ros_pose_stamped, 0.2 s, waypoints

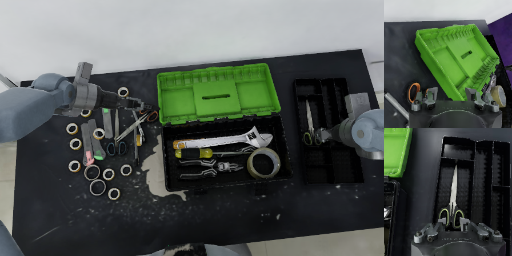R 380 -436 72, 25 0 -97, 2 -100 0, 26. L 519 65 73, -3 -82 -58, -42 -52 75, 55. Camera 145 -18 1014, 30 -3 -95, -11 -99 0
right_pose: {position: {x: 0.3796, y: -0.4359, z: 0.0717}, orientation: {x: -0.992, y: -0.009, z: -0.128, w: 0.001}}
right_gripper: {position: 0.0259}
left_pose: {position: {x: 0.5190, y: 0.0650, z: 0.0729}, orientation: {x: 0.867, y: -0.195, z: 0.087, w: 0.451}}
left_gripper: {position: 0.0548}

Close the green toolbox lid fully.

right_pose: {position: {x: 0.3798, y: -0.4357, z: 0.0719}, orientation: {x: -0.992, y: -0.009, z: -0.129, w: 0.001}}
right_gripper: {position: 0.0261}
left_pose: {position: {x: 0.5261, y: 0.0669, z: 0.0654}, orientation: {x: 0.867, y: -0.177, z: 0.083, w: 0.459}}
left_gripper: {position: 0.0551}
